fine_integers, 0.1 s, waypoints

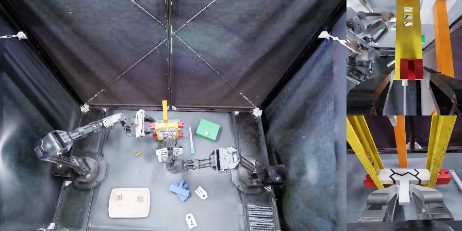R 186 9 66, 89 12 -44, 10 -99 -7, 18. L 217 76 198, 7 -77 -64, 100 9 0, 42. Camera -241 -32 1236, 45 1 -89, 2 -100 0
18642,891,6615,-25676,-647,-16012,1780,21688,7613,19764,16125,17608,-7555,4157

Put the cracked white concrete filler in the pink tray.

18587,789,7958,-24994,-42,-15578,0,21719,7624,19839,16027,17670,-7572,46
